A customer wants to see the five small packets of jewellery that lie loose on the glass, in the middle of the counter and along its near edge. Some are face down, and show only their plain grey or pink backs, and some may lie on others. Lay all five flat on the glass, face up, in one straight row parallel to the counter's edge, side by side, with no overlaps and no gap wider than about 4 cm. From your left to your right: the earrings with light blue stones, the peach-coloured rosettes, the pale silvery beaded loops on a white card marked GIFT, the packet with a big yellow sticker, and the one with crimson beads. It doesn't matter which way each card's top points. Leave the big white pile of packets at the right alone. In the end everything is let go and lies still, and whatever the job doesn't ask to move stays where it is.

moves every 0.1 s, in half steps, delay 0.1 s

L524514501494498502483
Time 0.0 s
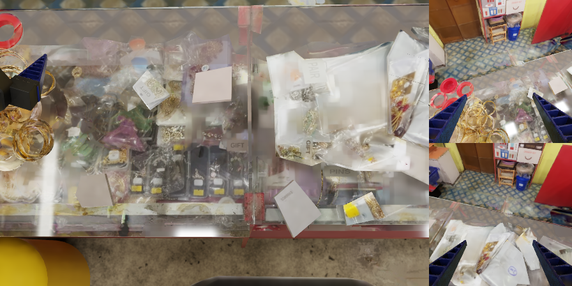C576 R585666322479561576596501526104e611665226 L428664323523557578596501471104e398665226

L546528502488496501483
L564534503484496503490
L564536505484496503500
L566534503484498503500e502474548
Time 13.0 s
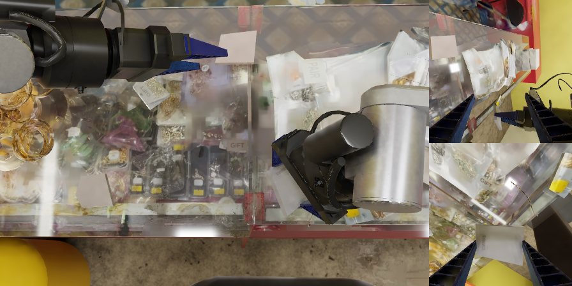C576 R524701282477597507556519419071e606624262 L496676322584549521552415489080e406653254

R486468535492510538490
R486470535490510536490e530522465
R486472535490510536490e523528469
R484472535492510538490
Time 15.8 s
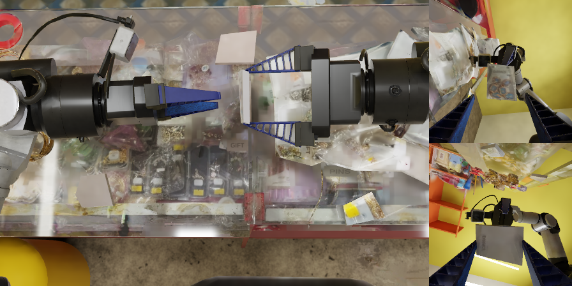C576 R506676307402519504501529404071e605657248 L499676307599506512507401486080e412673239

L516498503
L528498503
L528500499
L522500499
L520502501498500500500
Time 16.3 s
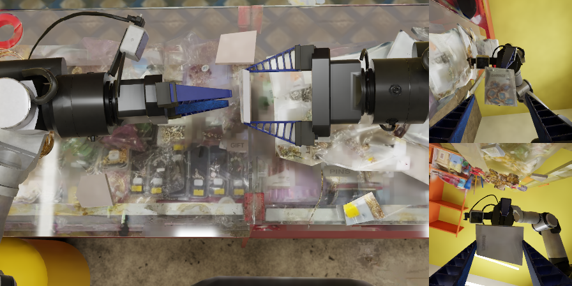C576 R506676308402519505501529404071e605657248 L503676308599505512507401485080e414673240

L520500501
L516502499
L510500498
L510502500
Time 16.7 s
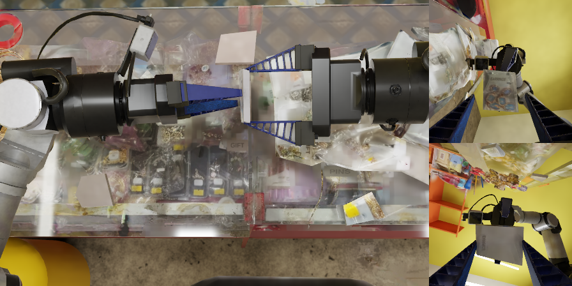C576 R506676308402519505501529404071e605657248 L506676308599505512507401486080e415674241

L512500501
L512502501
L512502499
L508502498500500500460
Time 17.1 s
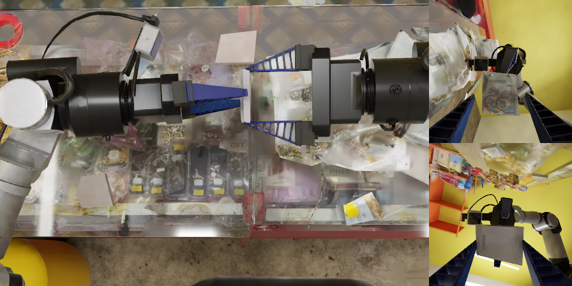C576 R506676308402519505501529404071e605657248 L508676308599505512507401486080e416674241

L504500500500500500460
L502500500500500500470
L500500500500502500485
L500500500500502500485
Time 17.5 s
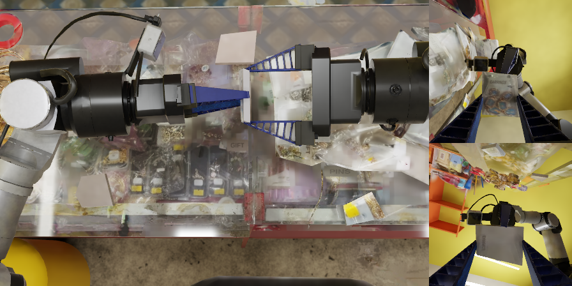C576 R506676308402519505501529404071e605657248 L509676308599505512507401486052e416674241

L502500500500500500485
hold
hold
hold
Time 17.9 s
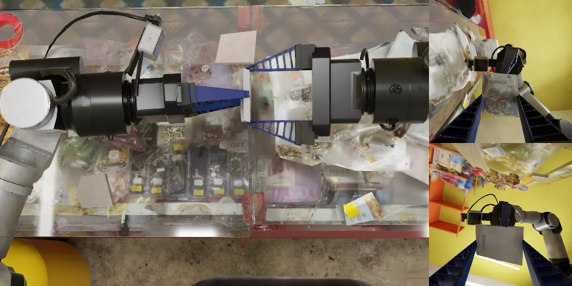C576 R506676308402519505501529404071e605657248 L509676308599505512507401486052e416674241

hold
R500502500500500500521
R500502500500500500521
R500500500500500500516
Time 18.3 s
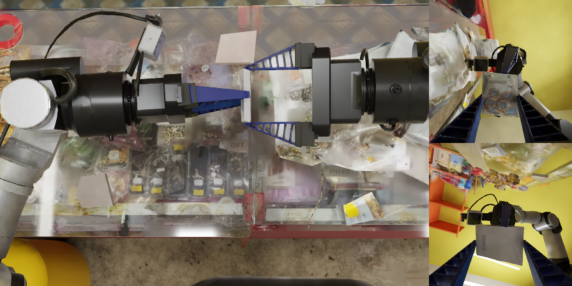C576 R506676308402519505501529404081e605657248 L509676308599505512507401486052e416674241

hold
hold
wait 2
R526504499500500496500 L481508511497498512490
R550506498500500492500 L465514522497498526490
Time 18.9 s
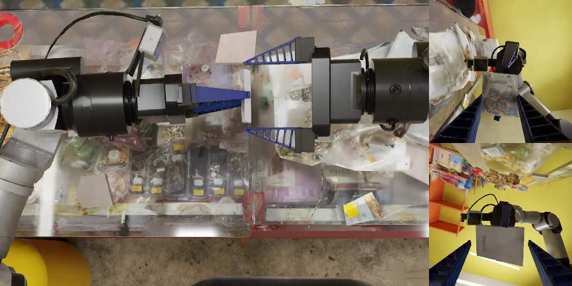C576 R507676307402519505501529404090e606656248 L508676308599507512508401487052e416673242

R559516489501502478472 L455524512498498534490
R553524476500500466472 L454532494496498536490
R546526464500496462483 L455538482496496538490
R542526464502496462500 L459538476496496538490
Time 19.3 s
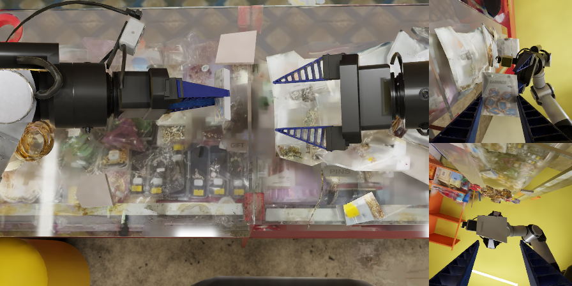C576 R519680304407537505506528404064e613648245 L499682310594530514532406490052e407665243

R540528464502498462500 L461538468496498538490
R540530464502498462500 L461538468496498538490
R540530462500496462500 L464536466496498538490
R538528462500498462500 L466536466496498538490
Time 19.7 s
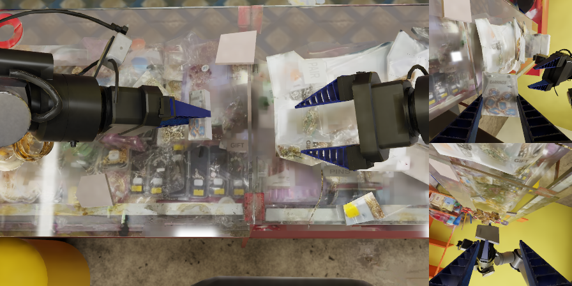C576 R528687298421561504515525404063e620635242 L491690304582556515557418495052e398656242

R538528462502498462500 L468536464496500538490
R538528460502496462500 L468538462496500538490
R538530462500496462500 L468538460496498538490
R538530462500496462500 L468538460496498538490
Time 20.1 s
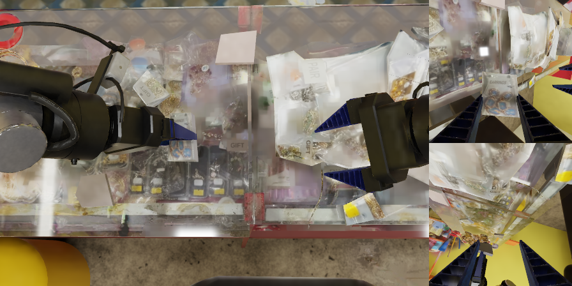C576 R537694290442581504522520404063e622624240 L483698297563576514577437499052e395649243

R538532462500496462500 L470536461496500538490e507492518
R538532462502496462500 L472538461496500538490e515500523
R538532462502496462500 L476538459496498538490
R536532462500496462500e489512520 L476538459494498538490
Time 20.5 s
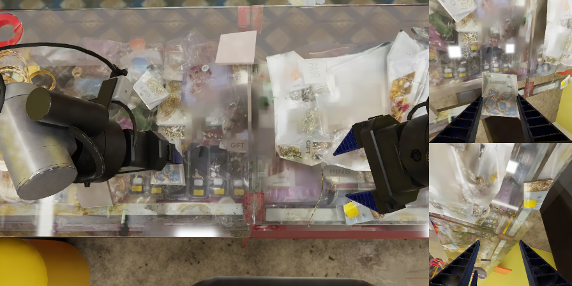C576 R546701283467594504528513405063e621621242 L476706290539591513592461503052e396647247

R534534464500496462500e485524527 L480538459494500538490
R532534465500498462500 L480540459496500538490
R530540467500498462500 L486542459496500536490
R523544471500496464500 L488540461494498534490
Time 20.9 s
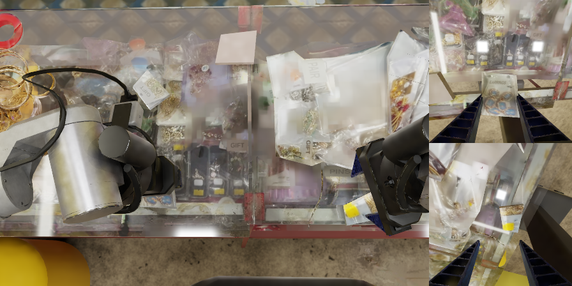C576 R554708277495600504530505405063e618624247 L472714282512599510599487506052e403648254

R511528480499496480500 L495524476497500520490
R500510492498496494500 L497520488500500508490e507482516
L496526492e498478510
L494524494
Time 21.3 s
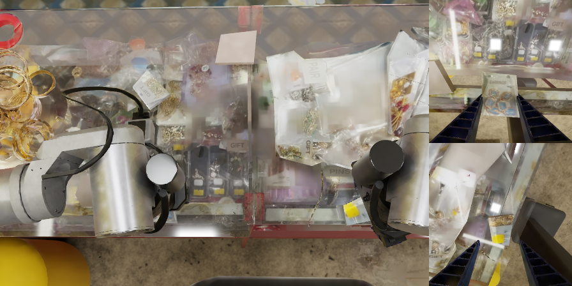C576 R556713274508600503533500406063e614629252 L471720277500600509600499507052e408650259

L496520498
L498512502
L498506500e500494504
L500502500498500500514e500492504
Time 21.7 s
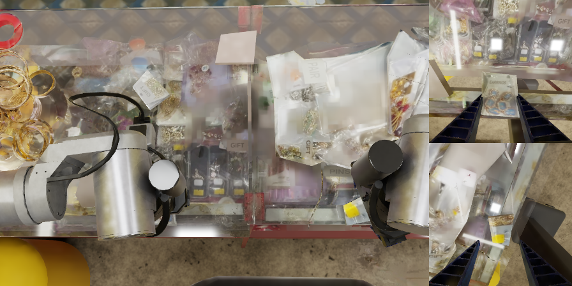C576 R556713274508600503533500406063e614629253 L471723276500600509600500507052e408649259

L496502500500500502512
L498502500500500500509
hold
hold
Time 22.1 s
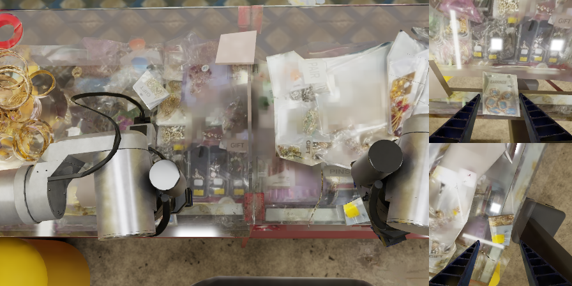C576 R556713274508600503533500406063e614629253 L471723276499600509600500507063e408648259

hold
L498492500
L498484500
L500486502
L502486502e501478512
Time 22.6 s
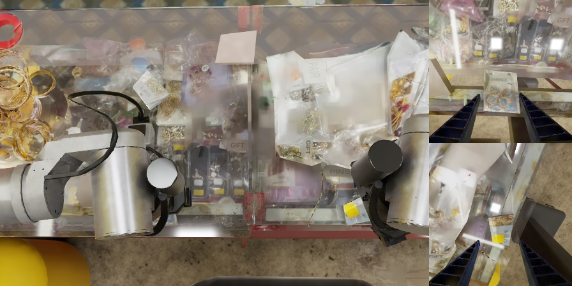C576 R556713274508600503533500406063e614629253 L470721276500600508600500507063e408647259

L500486500e499474512
L500488502
L500490500
L500488500
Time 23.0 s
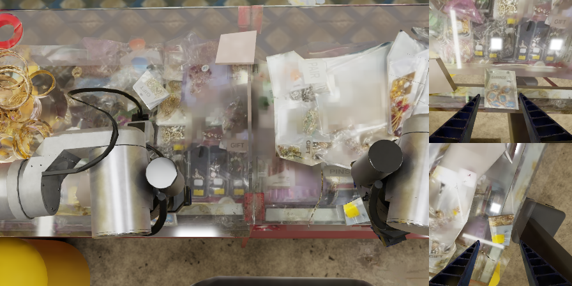C576 R556713274508600503533500406063e614629253 L471719276500600508600500507063e408644261

L500488502
L500490502e502478510
L500494500e500480508
hold
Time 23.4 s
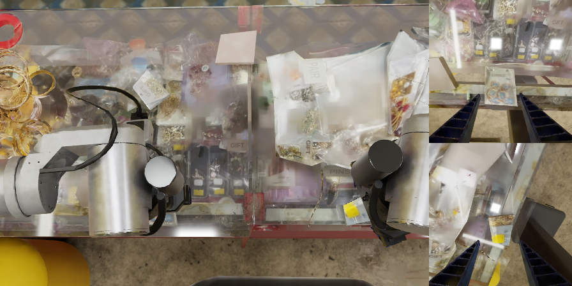C576 R556713274508600503533500406063e614629253 L471717276500600508600500507063e407642262

hold
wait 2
R502520498
R504540498
R504542494
